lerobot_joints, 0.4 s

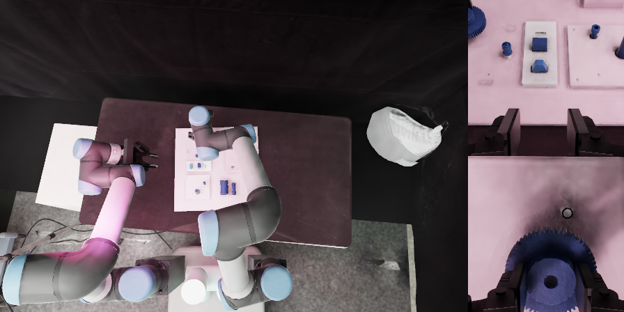R joints -167 -60 95 -125 -90 12, 585 27 61, 0 0 -100, 3 -100 0, 29. L joints -177 -81 121 -128 -135 92, 465 231 157, 1 -71 -71, -100 -2 0, 30. Camera 140 -86 1445, 26 -1 -97, -1 -100 1
{"right_j1.pos": -166.5, "right_j2.pos": -59.9, "right_j3.pos": 95.2, "right_j4.pos": -125.2, "right_j5.pos": -90.0, "right_j6.pos": 11.8, "right_grip.pos": 35, "left_j1.pos": -177.4, "left_j2.pos": -80.9, "left_j3.pos": 120.8, "left_j4.pos": -128.0, "left_j5.pos": -135.0, "left_j6.pos": 92.1, "left_grip.pos": 35}

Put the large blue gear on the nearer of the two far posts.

{"right_j1.pos": -166.6, "right_j2.pos": -59.5, "right_j3.pos": 95.7, "right_j4.pos": -126.0, "right_j5.pos": -90.0, "right_j6.pos": 11.7, "right_grip.pos": 0, "left_j1.pos": -177.4, "left_j2.pos": -80.9, "left_j3.pos": 120.8, "left_j4.pos": -128.0, "left_j5.pos": -135.0, "left_j6.pos": 92.1, "left_grip.pos": 36}
